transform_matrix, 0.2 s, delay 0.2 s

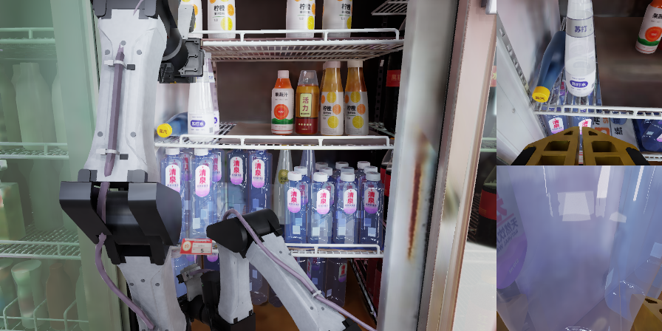R 382 232 96, 66 73 -18, 75 -67 1, 70. L 206 151 668, 94 4 -34, 4 -100 0, 0. Camera -432 -16 651, 97 7 -22, 8 -100 0
right matrix: 0.112 0.746 0.657 0.382 0.135 -0.666 0.733 0.232 0.984 0.006 -0.175 0.096; gripper: 0.070
left matrix: 0.336 0.038 0.941 0.206 0.012 -0.999 0.036 0.151 0.942 -0.001 -0.336 0.668; gripper: 0.000

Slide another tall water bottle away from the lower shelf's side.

right matrix: 0.100 0.743 0.662 0.382 0.123 -0.669 0.733 0.235 0.987 0.008 -0.158 0.104; gripper: 0.030
left matrix: 0.336 0.038 0.941 0.206 0.012 -0.999 0.036 0.152 0.942 -0.001 -0.336 0.668
